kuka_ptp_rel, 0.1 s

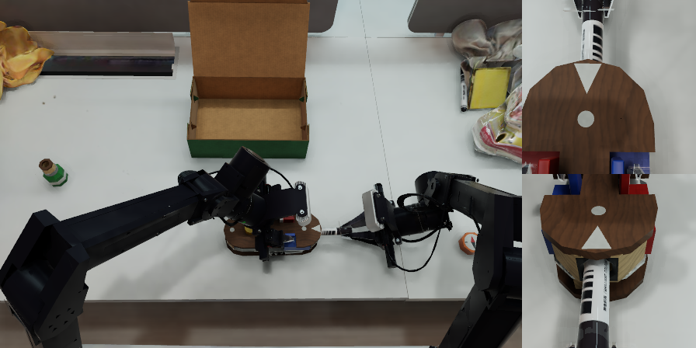R joints -7 112 59 -53 -62 -110, 289 -181 42, -4 89 -46, 100 4 -1, 15. L joints -43 109 74 -24 25 40, 286 -61 71, 2 -65 -76, -100 -3 0, 40. Camera -2 -2 848, 46 -1 -89, 1 -100 1

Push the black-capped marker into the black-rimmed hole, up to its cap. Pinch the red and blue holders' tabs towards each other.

R: PTP_REL {A1 0.21, A2 -0.15, A3 -0.22, A4 0.47, A5 -0.05, A6 0.44}
R: GRIP(0.0)
L: GRIP(25.5)
